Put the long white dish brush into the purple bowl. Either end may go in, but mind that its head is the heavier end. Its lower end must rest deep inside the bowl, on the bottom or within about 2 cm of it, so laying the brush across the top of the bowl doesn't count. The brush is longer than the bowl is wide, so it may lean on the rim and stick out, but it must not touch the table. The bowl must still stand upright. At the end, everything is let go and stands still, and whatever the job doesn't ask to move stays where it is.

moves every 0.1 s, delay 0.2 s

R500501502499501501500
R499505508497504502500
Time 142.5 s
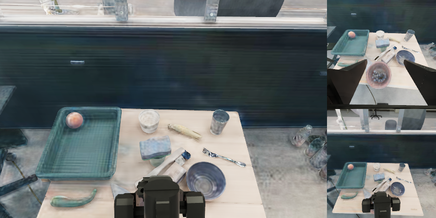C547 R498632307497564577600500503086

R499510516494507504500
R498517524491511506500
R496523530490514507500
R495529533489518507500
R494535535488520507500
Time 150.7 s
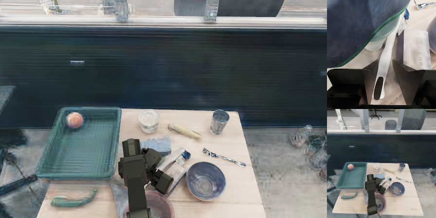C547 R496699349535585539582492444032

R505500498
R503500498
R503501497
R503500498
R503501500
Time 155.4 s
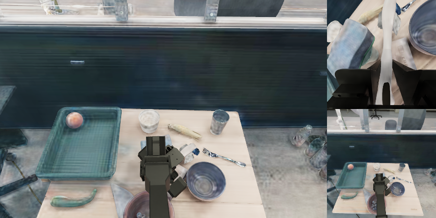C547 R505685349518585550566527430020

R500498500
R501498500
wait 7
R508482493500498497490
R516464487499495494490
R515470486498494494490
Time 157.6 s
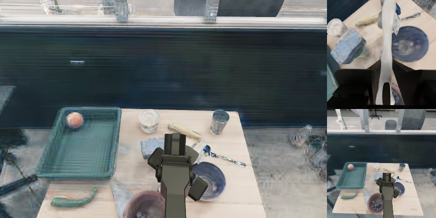C547 R516670336517588544580514441020

R506498490496496500490
R506498490496496500490
R506498489495495500490
R507497487494494501490
R506498487494494501490
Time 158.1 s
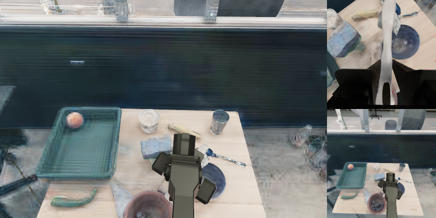C547 R520668331514591538584510447020

R506498489495495501490
R506499490495496501490
R505499491495496501490
R504499491495496501490
R504500492496497501490
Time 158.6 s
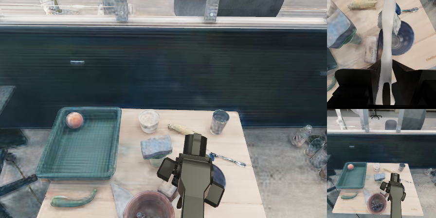C547 R523667325509595531588507453020

R504500493496497501490
R504500494496497501490
R503499494497497501490
R502500496
R502501496498499501490
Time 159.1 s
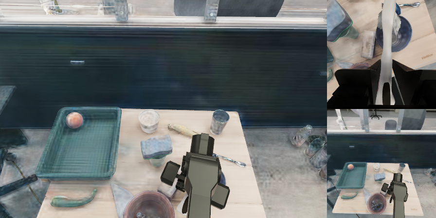C547 R525667321506597524591505458020

R502500495497498501490
R502500496497498501490
R502501496497498501490
R502501496
R501501496498498501490
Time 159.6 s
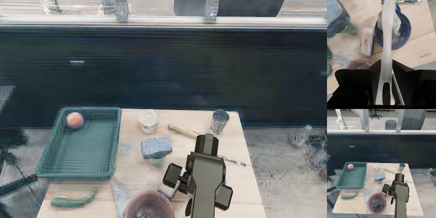C547 R526666320504598521592505460020

R502501496497498501490
R502500496497498501490
R502501495497498501490
R502501496
R502501496498499500490
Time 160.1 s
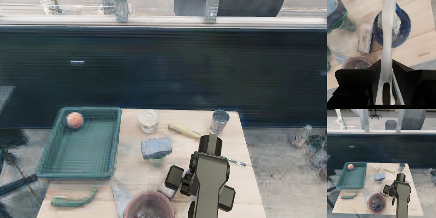C547 R527667317502598517593505463020

R501501498
hold
hold
hold
hold
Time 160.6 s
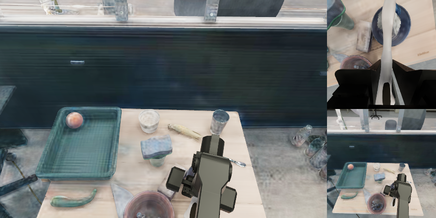C547 R528667316501599516593504464020

R500506499
R500512499
R500514499
R501511500
R501511500
R501510500
R501507499
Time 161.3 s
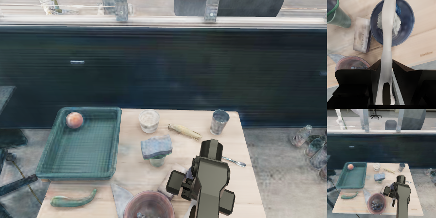C547 R528672316501599515593504464020

R500507499
R500507500
R500507500
R500506500
R500505500
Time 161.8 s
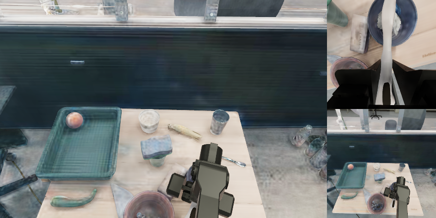C547 R528676316501599515593504464020

R500504500
R500505499
R500505500
R500505500
R500505500
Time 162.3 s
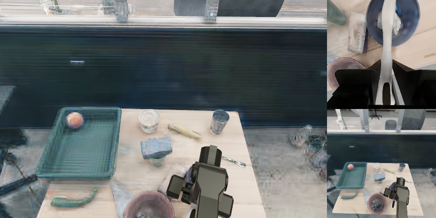C547 R528679316501599515593504464020

R500505500
R500505499
R500505499
R500505500
R500503500
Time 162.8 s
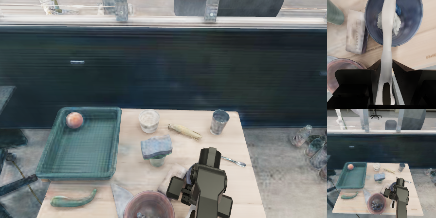C547 R528681316501599515593504464020

R500502500
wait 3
R500502500
R500504500
R500505499
R500504499
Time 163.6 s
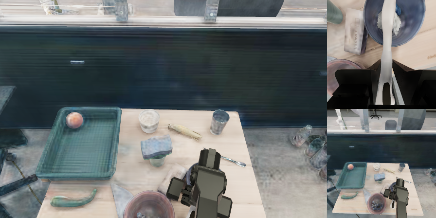C547 R528682316501599515593504464020

R500505500
R500505500
R500505500
R500504500
R500502500
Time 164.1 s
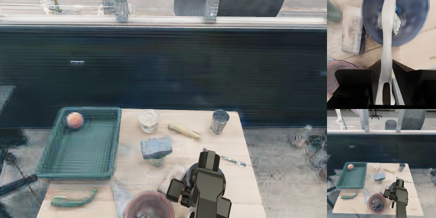C547 R528685316501599515593504464020

hold
hold
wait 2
R500500500500500500540
R500500500500500500540
R500500500500500500535
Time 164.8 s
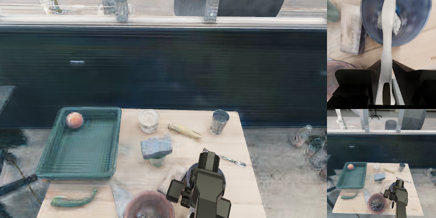C547 R528685316501599515593504464022

R500500500500500500513
hold
hold
hold
hold
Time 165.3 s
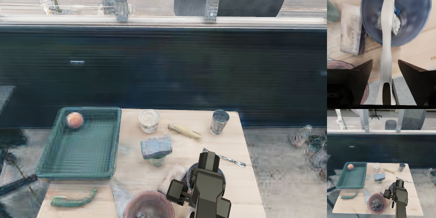C547 R528685316501599515593504464059

R499488498
R499474496
R499460495
R500454494
R500453495
R500455495
R500475497
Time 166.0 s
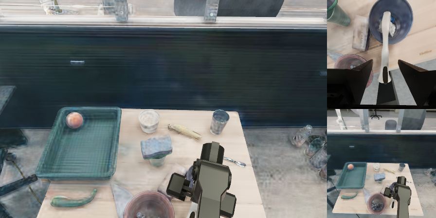C547 R528669314502599516593504464059

R499492499
hold
hold
hold
hold
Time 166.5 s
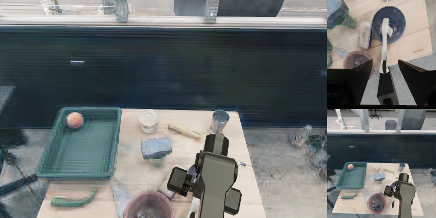C547 R528660313502599516593504464059

hold
hold
hold
hold
hold
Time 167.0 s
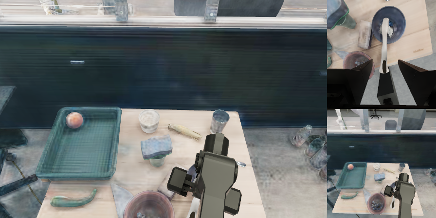C547 R528660313502599516593504464059

hold
hold
hold
hold
hold
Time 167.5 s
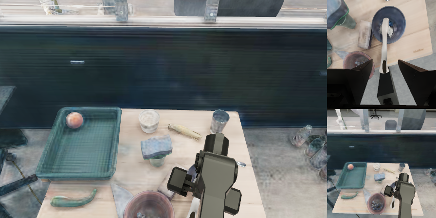C547 R528660313502599516593504464059

done
